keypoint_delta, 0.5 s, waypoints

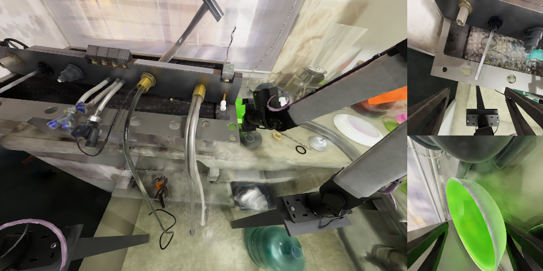R 213 406 445, -12 62 77, 10 78 -62, 88. L -490 149 226, -5 89 45, 99 -2 14, 90. Camera 463, 5 80 60, 100 -6 0

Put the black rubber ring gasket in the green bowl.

R497463485501533491505519462 L500500500
